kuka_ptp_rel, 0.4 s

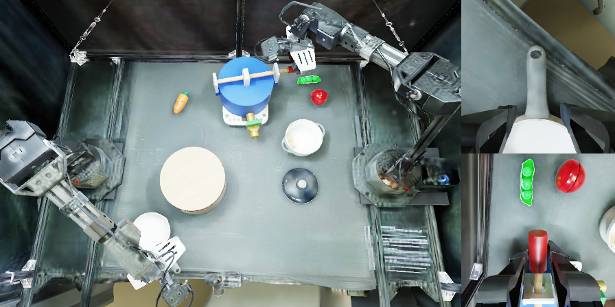R joints -48 15 -3 2 78 -59, 309 -180 138, -2 -1 -100, -98 -22 2, 22. L joints -44 12 18 0 59 4, -257 202 61, 0 0 -100, -64 77 -1, 42. Camera -211 12 924, 29 1 -96, 2 -100 0

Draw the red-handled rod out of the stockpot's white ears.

R: PTP_REL {A1 -6.41, A2 -4.15, A3 5.84, A4 0.05, A5 -1.57, A6 -6.47}
R: GRIP(0.0)
L: GRIP(43.7)
